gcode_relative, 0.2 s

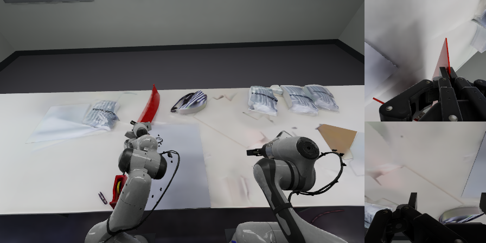R 351 -362 390, 46 -1 -89, 1 100 0, 89. L 823 382 102, 73 33 -60, 21 74 65, 7. Camera -47 33 1131, 65 -2 -76, -5 -100 -2

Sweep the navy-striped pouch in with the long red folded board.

T2 G91 G1 X3.8 Y-6.7 Z-2.9 A1.6 B-0.6 C0.0 S0.2
